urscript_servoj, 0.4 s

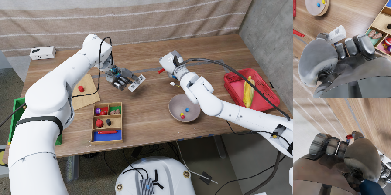R joints -21 -50 -58 -119 -73 -32 36, 638 -118 197, 54 -27 -80, -84 -20 -50, 11, tips -44 -152 230, -44 -169 230, -20 -142 134, 1 -143 131, 21 -149 124. L joints -28 21 96 -53 -69 62 -24, 615 35 132, -44 -75 -50, 23 44 -87, 19, tips -63 151 217, -63 179 218, -32 149 122, -11 150 120, 9 156 113. Camera 68 86 850, 53 -10 -84, -18 -98 0
servoj([-0.3722, -0.8678, -1.0188, -2.0761, -1.2744, -0.5583, 0.6304]) # right
rq_move(227) # right
set_thumb([-0.044, -0.152, 0.230]) # right
set_index([-0.044, -0.169, 0.230]) # right
set_middle([-0.020, -0.142, 0.134]) # right
set_ring([0.001, -0.143, 0.131]) # right
set_little([0.021, -0.149, 0.124]) # right
servoj([-0.4969, 0.3656, 1.6695, -0.9212, -1.1977, 1.0815, -0.4185]) # left
rq_move(204) # left
set_thumb([-0.063, 0.151, 0.217]) # left
set_index([-0.063, 0.179, 0.218]) # left
set_middle([-0.032, 0.149, 0.122]) # left
set_ring([-0.011, 0.150, 0.120]) # left
set_little([0.009, 0.156, 0.113]) # left

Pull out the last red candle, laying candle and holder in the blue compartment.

servoj([-0.7136, -0.9663, -0.6541, -2.0657, -1.3167, -0.5520, 0.6254]) # right
rq_move(255) # right
set_index([-0.043, -0.169, 0.230]) # right
rq_move(255) # left
set_little([0.009, 0.157, 0.113]) # left
